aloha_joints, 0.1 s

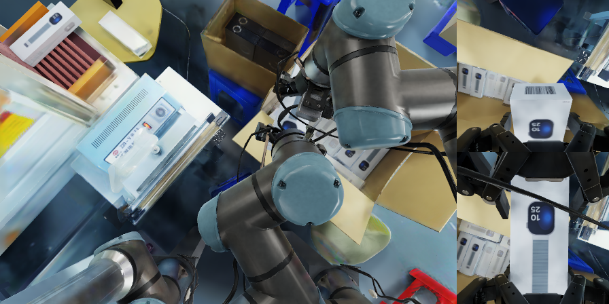R joints 96 -79 90 -102 -90 24, 548 -79 248, 0 0 -100, 31 95 0, 77. L joints 34 -94 114 -132 -74 -35, 465 -51 258, 42 -13 -90, 31 95 1, 88. Camera 343 73 780, 14 3 -99, 5 -100 -2
[0.593, -1.638, 1.991, -2.296, -1.296, -0.603, 1.00, 1.676, -1.376, 1.577, -1.772, -1.574, 0.422, 0.88]

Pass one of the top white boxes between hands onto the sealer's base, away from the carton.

[0.595, -1.635, 1.994, -2.302, -1.297, -0.601, 1.00, 1.676, -1.376, 1.577, -1.772, -1.574, 0.422, 0.70]
